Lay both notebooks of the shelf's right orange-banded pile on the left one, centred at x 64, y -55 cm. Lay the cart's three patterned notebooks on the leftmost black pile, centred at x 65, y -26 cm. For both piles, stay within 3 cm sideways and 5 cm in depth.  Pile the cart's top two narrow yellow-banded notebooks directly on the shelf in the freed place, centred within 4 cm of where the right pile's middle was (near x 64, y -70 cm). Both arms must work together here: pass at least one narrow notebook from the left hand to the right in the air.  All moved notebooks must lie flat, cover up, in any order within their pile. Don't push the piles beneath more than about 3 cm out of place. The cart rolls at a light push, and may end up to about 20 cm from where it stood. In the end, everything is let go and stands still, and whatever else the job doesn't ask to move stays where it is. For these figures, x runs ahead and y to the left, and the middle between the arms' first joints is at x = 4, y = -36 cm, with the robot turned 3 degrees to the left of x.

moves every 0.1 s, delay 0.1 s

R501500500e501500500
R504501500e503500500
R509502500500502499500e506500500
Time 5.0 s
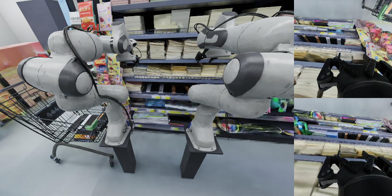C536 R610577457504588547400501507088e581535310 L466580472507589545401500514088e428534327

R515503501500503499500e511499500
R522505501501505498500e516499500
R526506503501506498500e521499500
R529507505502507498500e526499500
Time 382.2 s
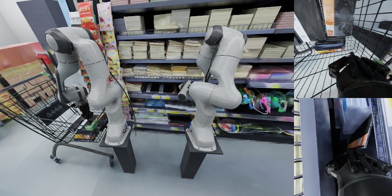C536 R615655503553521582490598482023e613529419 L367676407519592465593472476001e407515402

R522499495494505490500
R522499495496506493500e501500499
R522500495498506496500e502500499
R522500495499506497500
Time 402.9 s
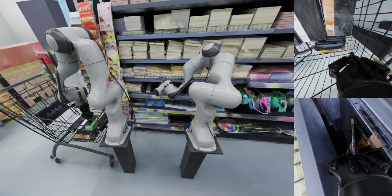C536 R574653512565523573459591509009e618561441 L367676407519592465593472476001e407515402

R499502498
R499502498
R499502498
R497502498500499500492
R494502499500498500492
R492502499500497500492
R490502499500496500492e504506501
R491503499500496500492e505509501
R492503500500496500492
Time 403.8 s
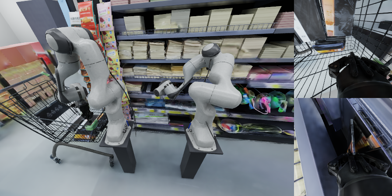C536 R572654512564523574458591508009e618562441 L367676407519592465593472476001e407515402

R496501499501498502514
R498500499502499504500
R499499499502500506500e514509497
R500497500503500507496e516509496
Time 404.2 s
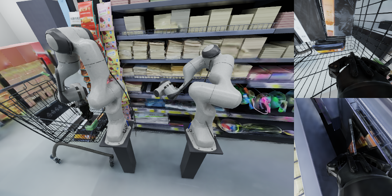C536 R571655512563524574457590508023e620565441 L367676407519592465593472476001e407515402

R498499499505501511494
R496501499507503515500
R495502499507503515507
R494502500506502513500
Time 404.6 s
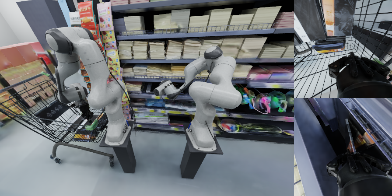C536 R570655512562528574447584512017e623568441 L367676407519592465593472476001e407515402

R495502500504501510500
R495502501504501509500
R495502501504502510500
R496503502504502511500
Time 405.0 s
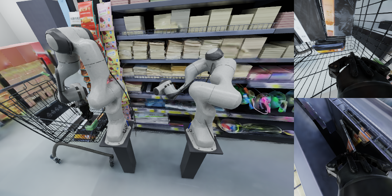C536 R569657512561531573441579516020e625571440 L367676407519592465593472476001e407515402

R496503502505502511500
R497504503505503511500
R497504503505503511505
R498503503504503511505
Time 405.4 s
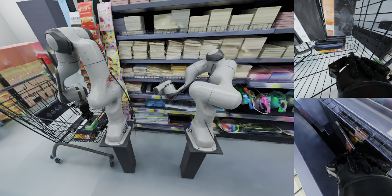C536 R568658512560533572434573521021e627573440 L367676407519592465593472476001e407515402

R498503503504503511505
R499503503505502511500e505499497
R499504503504502510500e504497497
R499505503504502509500
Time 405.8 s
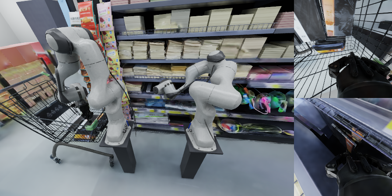C536 R568658512560536571429566526026e628575440 L367676407519592465593472476001e407515402

R499505502503501509500
R498507502503502509500
R496506502502501508506
R494506502501500506506
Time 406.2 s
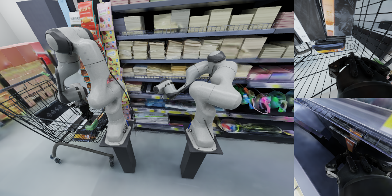C536 R568659511560537571426561530027e629576440 L367676407519592465593472476001e407515402

R491505502501499504505
R490504502501499503500
R488502501
R486500501
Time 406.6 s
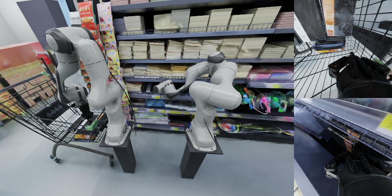C536 R567660511559539571425559530032e629577440 L367676407519592465593472476001e407515402

R483495495
R482490489
R486491489
R492494490
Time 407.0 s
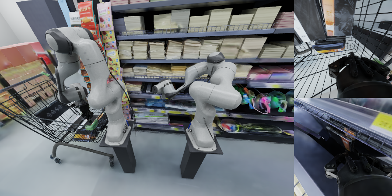C536 R562658510557539572424558529032e628578441 L367676407519592465593472476001e407515402

R497497492
R500499494
R500499494
R500499494
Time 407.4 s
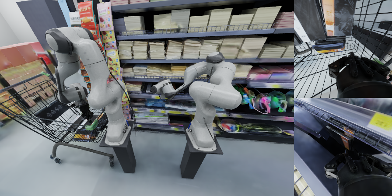C536 R561658509557539572424558529032e627578441 L367676407519592465593472476001e407515402

R500498495
R499497498
R500497500
R500497501
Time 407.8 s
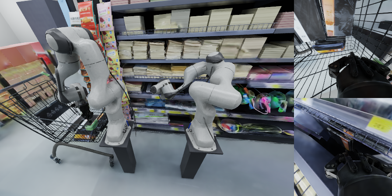C536 R561658508558540571424557530032e626578441 L367676407519592465593472476001e407515402

R501497502
R501497502
R501498501
hold
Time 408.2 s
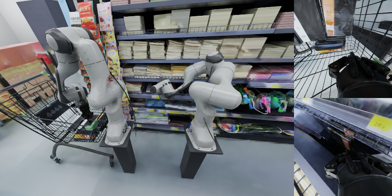C536 R561657508558539571424558530032e626577441 L367676407519592465593472476001e407515402

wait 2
R500502500
R500502500
R500502500
R496501492499499500490
R492499483499498499490
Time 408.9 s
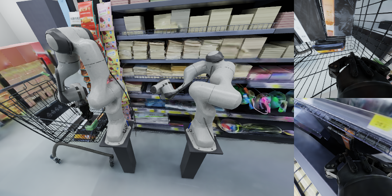C536 R561657508558539572424558530031e626576441 L367676407519592465593472476001e407515402

R496494471499498499479
R502488463499499499488
R517483464499500500480
R530480469498500501490
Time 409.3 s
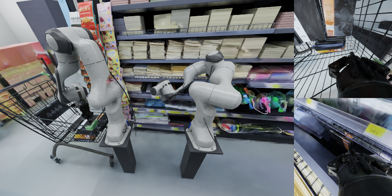C536 R560656498557540572424559527005e628574439 L367676407519592465593472476001e407515402

R543480474498500502491
R538484481
R539488483498500504500
R537490484497500505500
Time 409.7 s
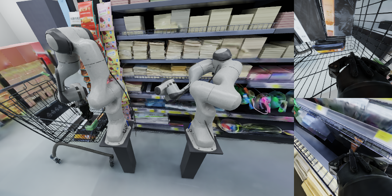C536 R572652491558541570424558529000e638570431 L367676407519592465593472476001e407515402

R540490484496500507499
R531491489497499506499
R533491489497500506499
R535490490498500507499
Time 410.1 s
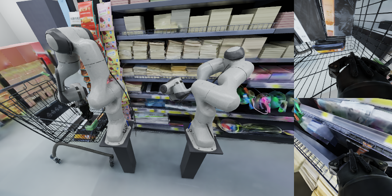C536 R583651486557547567421554530000e649566418 L367676407519592465593472476001e407515402

R539490490498501508499e540484432
R531490493499500507499e532486442
R534489493499500506499
R535489493499500506499
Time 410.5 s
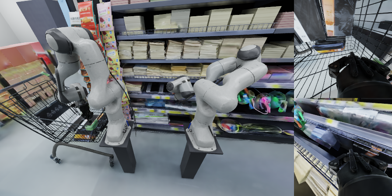C536 R594651482556552564418548532000e658562402 L367676407519592465593472476001e407515402

R540489494500500507499
R532489497500500506499
R535489496501500505499e515491430
R535488496501500505499e509490428
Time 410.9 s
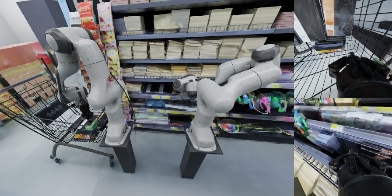C536 R604651479555557561417543535000e662560386 L367676407519592465593472476001e407515402

R538487497502500505499
R533487499502499504499
R531487499502499503499
R526488500503498502499e496493451
